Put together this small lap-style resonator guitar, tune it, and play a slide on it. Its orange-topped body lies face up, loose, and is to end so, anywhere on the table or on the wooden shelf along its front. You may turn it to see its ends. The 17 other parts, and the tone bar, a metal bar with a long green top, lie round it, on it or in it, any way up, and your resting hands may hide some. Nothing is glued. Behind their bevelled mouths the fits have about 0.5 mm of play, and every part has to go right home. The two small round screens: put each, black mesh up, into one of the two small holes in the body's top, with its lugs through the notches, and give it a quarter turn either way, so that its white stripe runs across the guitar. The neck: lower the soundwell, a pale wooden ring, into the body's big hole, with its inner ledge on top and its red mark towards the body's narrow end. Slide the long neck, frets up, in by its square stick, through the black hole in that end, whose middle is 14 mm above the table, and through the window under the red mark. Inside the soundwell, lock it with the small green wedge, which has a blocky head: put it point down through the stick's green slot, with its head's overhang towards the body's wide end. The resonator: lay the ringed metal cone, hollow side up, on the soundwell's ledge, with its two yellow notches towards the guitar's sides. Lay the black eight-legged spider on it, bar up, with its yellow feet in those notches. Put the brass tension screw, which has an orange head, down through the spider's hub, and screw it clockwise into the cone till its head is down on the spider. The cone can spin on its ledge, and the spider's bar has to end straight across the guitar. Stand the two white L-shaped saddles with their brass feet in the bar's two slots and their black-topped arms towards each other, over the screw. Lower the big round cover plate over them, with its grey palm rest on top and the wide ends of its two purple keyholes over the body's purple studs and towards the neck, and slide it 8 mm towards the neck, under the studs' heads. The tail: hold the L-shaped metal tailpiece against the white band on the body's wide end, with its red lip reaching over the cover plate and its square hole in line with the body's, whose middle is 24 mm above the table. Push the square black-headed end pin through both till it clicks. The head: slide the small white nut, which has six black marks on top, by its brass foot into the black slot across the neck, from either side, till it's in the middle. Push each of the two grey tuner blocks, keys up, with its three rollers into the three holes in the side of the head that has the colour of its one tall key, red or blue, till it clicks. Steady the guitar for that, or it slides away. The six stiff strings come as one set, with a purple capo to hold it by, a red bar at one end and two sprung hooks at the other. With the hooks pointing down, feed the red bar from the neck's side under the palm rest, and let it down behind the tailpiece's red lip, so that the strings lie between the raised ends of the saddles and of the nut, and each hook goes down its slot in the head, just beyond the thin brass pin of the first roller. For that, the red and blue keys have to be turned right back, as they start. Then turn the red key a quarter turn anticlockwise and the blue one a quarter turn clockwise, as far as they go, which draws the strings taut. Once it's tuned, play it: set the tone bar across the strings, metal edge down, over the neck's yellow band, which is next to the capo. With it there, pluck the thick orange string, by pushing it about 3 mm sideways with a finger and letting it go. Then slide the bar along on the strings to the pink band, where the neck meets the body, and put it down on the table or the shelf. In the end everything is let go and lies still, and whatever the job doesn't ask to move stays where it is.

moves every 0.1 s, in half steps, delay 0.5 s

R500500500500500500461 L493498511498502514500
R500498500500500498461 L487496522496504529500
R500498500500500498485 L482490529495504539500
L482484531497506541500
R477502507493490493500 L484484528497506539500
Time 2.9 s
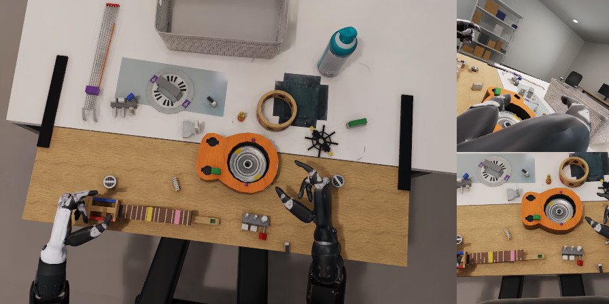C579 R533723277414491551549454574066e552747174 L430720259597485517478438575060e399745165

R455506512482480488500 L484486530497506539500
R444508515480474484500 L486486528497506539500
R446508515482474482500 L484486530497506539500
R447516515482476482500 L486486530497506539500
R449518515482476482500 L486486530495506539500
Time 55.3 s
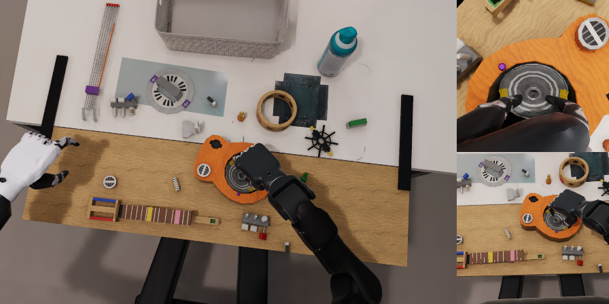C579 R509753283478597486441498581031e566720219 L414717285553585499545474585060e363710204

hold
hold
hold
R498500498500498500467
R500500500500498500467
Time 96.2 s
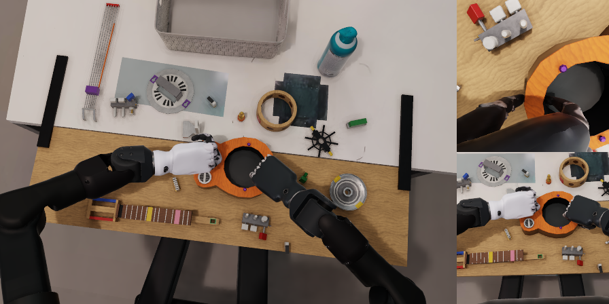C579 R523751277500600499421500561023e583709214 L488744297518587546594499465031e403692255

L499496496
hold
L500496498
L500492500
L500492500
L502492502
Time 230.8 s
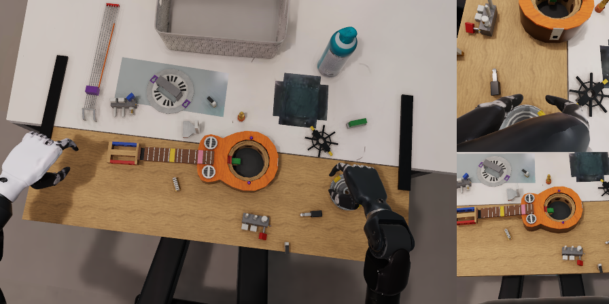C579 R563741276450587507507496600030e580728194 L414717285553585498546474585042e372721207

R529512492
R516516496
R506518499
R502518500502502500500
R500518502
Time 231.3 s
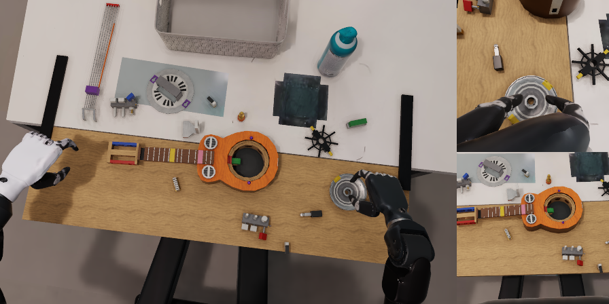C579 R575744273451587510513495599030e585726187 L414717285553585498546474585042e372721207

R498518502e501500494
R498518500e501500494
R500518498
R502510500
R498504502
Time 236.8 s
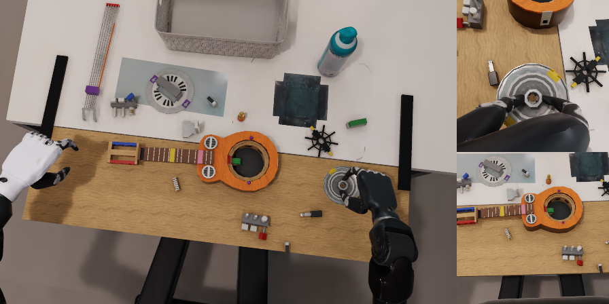C579 R567741276453587515521494598022e582728191 L414717285553585498546474585042e372721207

R434498517506500503490e419532525
R426498522509504505490
R408498524511502507490
R432498517507500505490
R434496517504504503490e407518516
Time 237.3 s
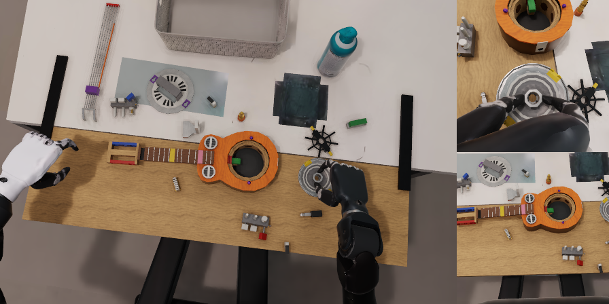C579 R552741280453586519524492597022e569734198 L414717285553585498546474585042e372721207

R430496521504510499490e386518519
R402496521505506505490
R417498515503500506490
R431498515499502504490e415498515
R442498518496504501490e408492518
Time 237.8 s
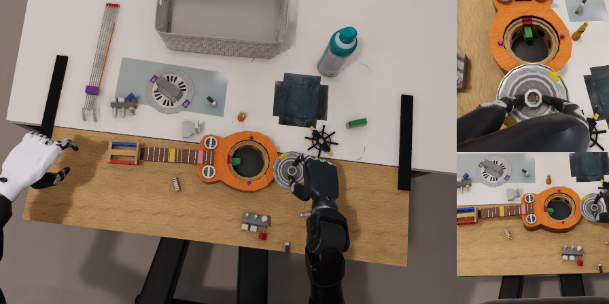C579 R539741285453585526528487595022e553739202 L414717285553585498546474585042e372721207

R427496516497500504490
R431496513497498504490
R451496512
R469506508496500501490e438488504
R480514505494502501490e435488498
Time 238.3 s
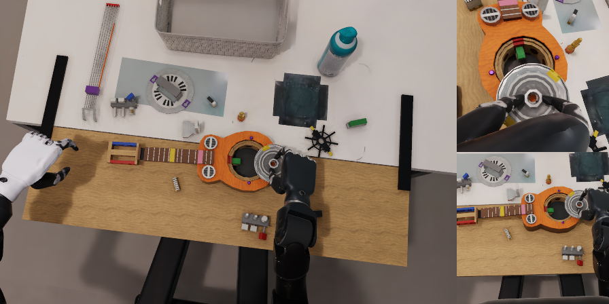C579 R526740289456585530535485592022e533740206 L414717285553585498546474585042e372721207

R478516501492502503490
R480514503494502501490
R486512504496502501490
R488512504496502501490e474492499
R492512503496502499490e474492501
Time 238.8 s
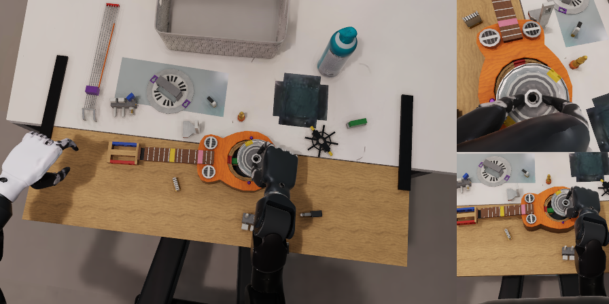C579 R516741292456585528536489593022e520738208 L414717285553585498546474585042e372721207

R488508502
R490502503
R496500503
hold
hold
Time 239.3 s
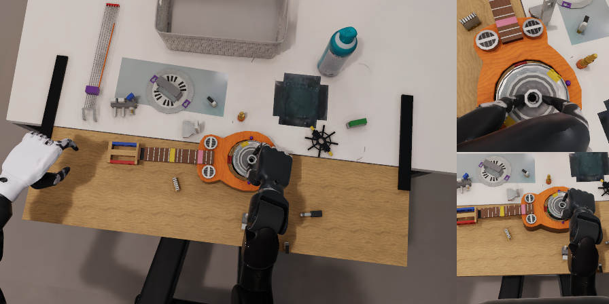C579 R514745292456586524539494592022e513737208 L414717285553585498546474585042e372721207

hold
hold
hold
hold
hold
R500504500
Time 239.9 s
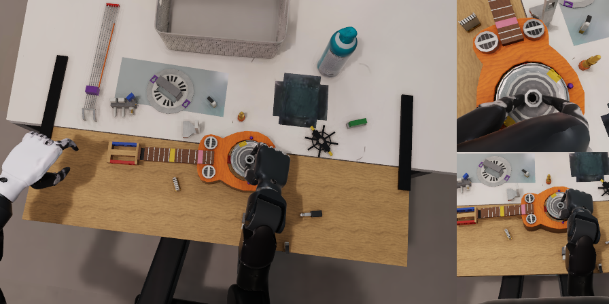C579 R513746292455586523539495592022e512736208 L414717285553585498546474585042e372721207

R500506500e510504499 Le500500500
R498510498
R497514496
R501520496
R499520496
R498512498
R500506498
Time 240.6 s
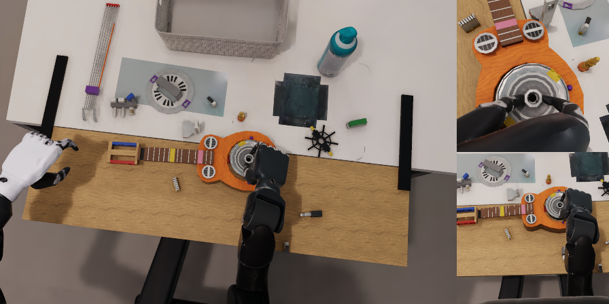C579 R512745293456587524538494592022e511736208 L414717285553585498546474585042e372721207

hold
hold
hold
R500504498499500504490
R500506498
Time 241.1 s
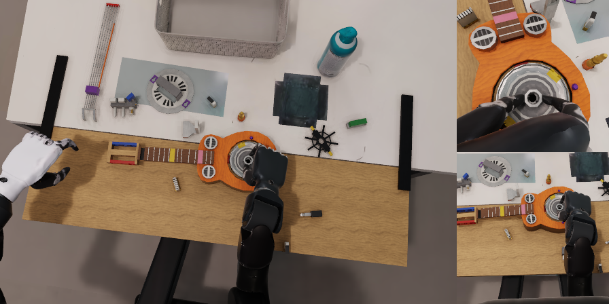C579 R512749292456587523539495592022e512737207 L414717285553585498546474585042e372721207

R504510497
R504512497
R502510498
R502508498
R502508498
R500506498
R500506498
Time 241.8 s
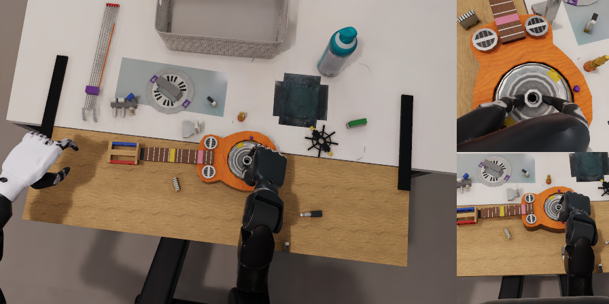C579 R512749292455586523538495592022e512737207 L414717285553585498546474585042e372721207

R500506498
R500506498
R500506498
R500506498
R500504498
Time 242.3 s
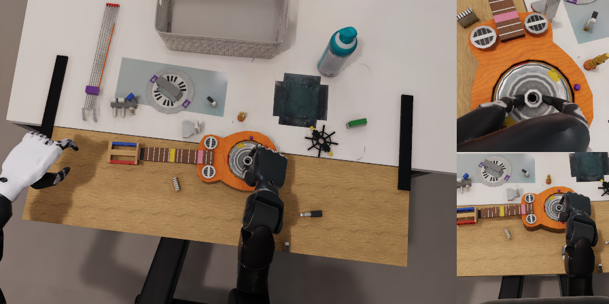C579 R512750292455586524538495592022e512738206 L414717285553585498546474585042e372721207

R500504498
hold
hold
hold
R500498500500500500514
R500500500498500500514
R500500500498500500512
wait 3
R503492496
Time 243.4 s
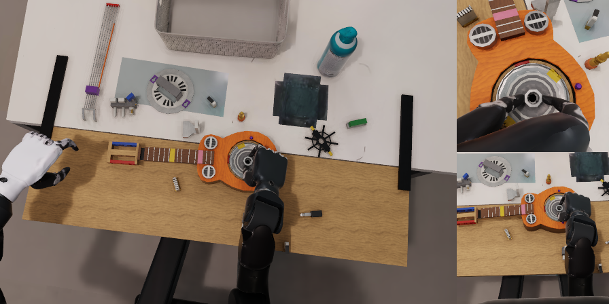C579 R512751292455586523538495592023e512738206 L414717285553585498546474585042e372721207

R505486491
R510474481
R515466474
R512476482
R507490493e489500495
Re487500496
hold
